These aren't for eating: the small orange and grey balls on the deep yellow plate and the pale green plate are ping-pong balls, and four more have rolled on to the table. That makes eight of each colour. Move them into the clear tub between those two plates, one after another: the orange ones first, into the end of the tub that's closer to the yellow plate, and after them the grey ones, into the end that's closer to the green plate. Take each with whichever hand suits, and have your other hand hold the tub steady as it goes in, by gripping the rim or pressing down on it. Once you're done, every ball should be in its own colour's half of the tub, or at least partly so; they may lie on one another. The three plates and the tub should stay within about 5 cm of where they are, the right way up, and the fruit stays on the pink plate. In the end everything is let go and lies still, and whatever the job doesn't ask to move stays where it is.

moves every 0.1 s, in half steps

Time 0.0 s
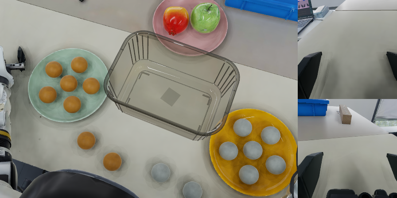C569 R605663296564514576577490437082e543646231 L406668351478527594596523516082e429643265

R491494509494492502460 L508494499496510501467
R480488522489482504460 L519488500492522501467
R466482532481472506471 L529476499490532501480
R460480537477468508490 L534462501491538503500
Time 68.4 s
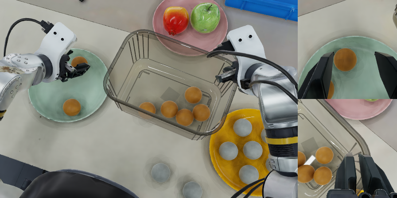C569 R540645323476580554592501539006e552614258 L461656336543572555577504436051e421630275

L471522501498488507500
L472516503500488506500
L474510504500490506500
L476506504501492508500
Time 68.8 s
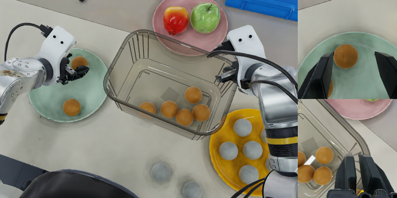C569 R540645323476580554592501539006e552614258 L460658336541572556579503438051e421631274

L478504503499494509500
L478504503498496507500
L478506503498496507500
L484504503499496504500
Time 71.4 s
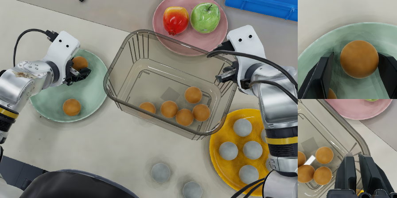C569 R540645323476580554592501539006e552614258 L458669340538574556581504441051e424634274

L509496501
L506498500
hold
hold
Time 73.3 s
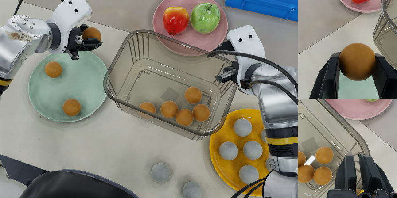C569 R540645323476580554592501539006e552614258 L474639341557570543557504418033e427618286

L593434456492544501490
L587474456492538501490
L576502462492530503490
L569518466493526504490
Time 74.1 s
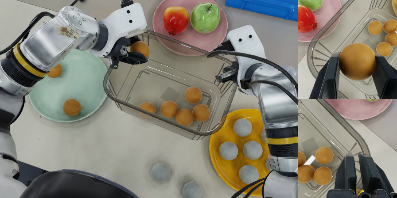C569 R540645323476580554592501539006e552614258 L500639329567573515523500403033e439615293

L542530486501514502490
L538534487503512501490
L542542482501514502490
L551554477501516502490
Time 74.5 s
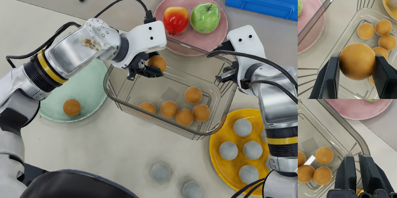C569 R540645323476580554592501539006e552614258 L508646324568573507512499401033e444618294

L534544487501510502490
L534544487501508502490
L539550483501510502490
L547560478501512502490
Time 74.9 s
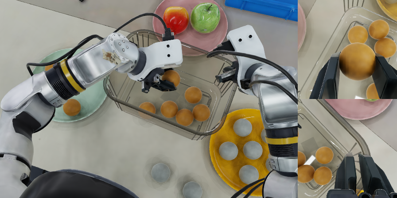C569 R540645323476580554592501539006e552614258 L516654320568574501503499400033e449622293

L532546489501506504490
L523542494
L520544496503500501490
L516532499
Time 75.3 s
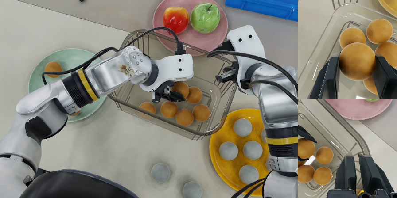C569 R540645323476580554592501539006e552614258 L521662317567574500500499400033e454626292

L516528499
L516526497
L519526494501500502490
L516522497
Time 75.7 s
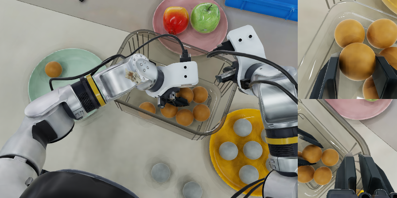C569 R540645323476580554592501539006e552614258 L524667316567574500500499400033e457628290

L514516497
L515508499
L516506497502502499490
L516504497
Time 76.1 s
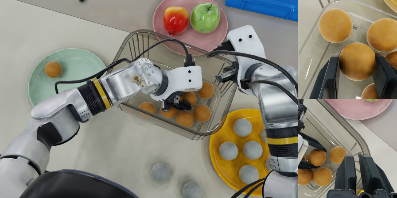C569 R540645323476580554592501539006e552614258 L526669315567575499500499400033e459628290

L516502499
L515500499
L509500501
L505498503
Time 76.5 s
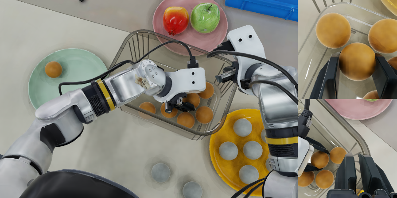C569 R540645323476580554592501539006e552614258 L528670315567575499499499400033e461628289

L503498503
L503498501
L503498501
hold
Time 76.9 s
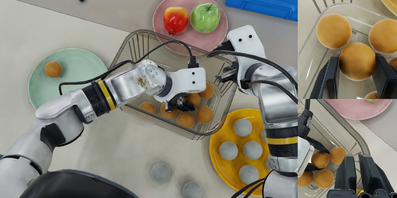C569 R540645323476580554592501539006e552614258 L528670315567574499499500400033e461628289

hold
hold
hold
hold
L500500500500500500520
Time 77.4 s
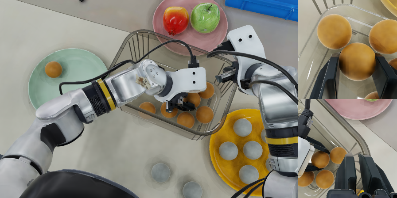C569 R540645323476580554592501539006e552614258 L528669315567575500499500400036e461628289

L500500500500500500520
L500500500500500500513
hold
hold
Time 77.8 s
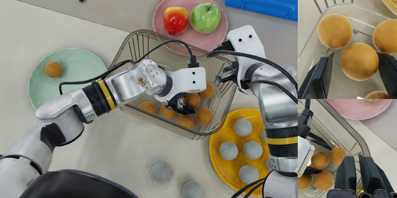C569 R540645323476580554592501539006e552614258 L528670315566575500500500400051e460628290

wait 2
L491474499
L478448499
L465430508498502501500
L453428518
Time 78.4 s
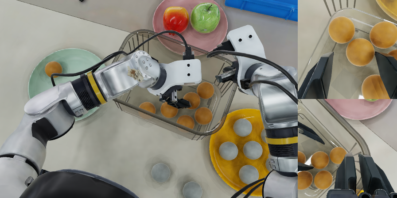C569 R540645323476580554592501539006e552614258 L523661317566575501499502400051e456625292

L437422527496504501500
L425414534497504503500
L413414537497504503500
L407418537495502504500
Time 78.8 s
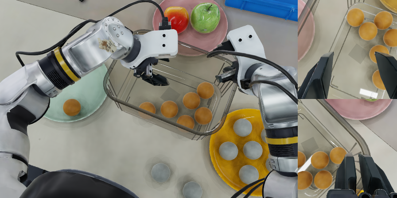C569 R540645323476580554592501539006e552614258 L509647324563578500498502400051e447615295

L417434528497502503500
L427448522
L429460522499500503500
L449470517
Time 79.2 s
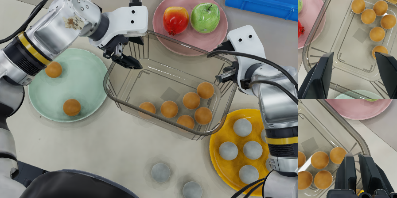C569 R540645323476580554592501539006e552614258 L496637328562579498496501400051e439609294

L445482518499498504500
L430490519
L416490526502494506500
L439494518
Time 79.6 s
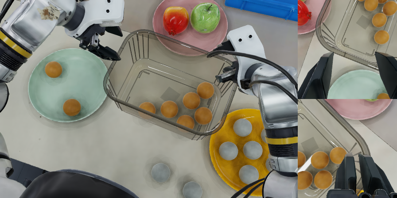C569 R540645323476580554592501539006e552614258 L485635331560580499497501400051e435606293

L441508513499496504500
L429522515499496504500
L415528518499494504500
L437518515
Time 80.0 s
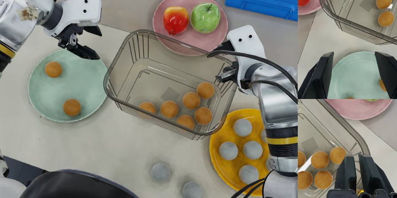C569 R540645323476580554592501539006e552614258 L474638333557582500498501400051e430607291

L442520511501496504500
L434530509501494504500e476498485
L419538510502492506500e473500484
L441530507501494502500
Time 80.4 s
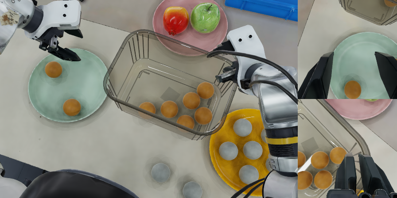C569 R540645323476580554592501539006e552614258 L463643334554584501500502400051e427607288

L444534504499494503500
L435538503501492504500
L425544502502492506500
L440532503501494504500
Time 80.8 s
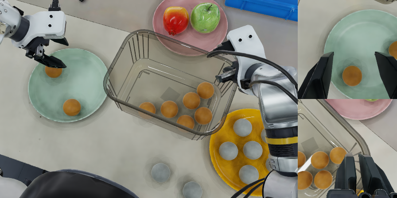C569 R540645323476580554592501539006e552614258 L454650334552585502501502400051e425609287

L449526504503492503500
L453528499501492504500
L457526497501494504500
L461518503503494501500
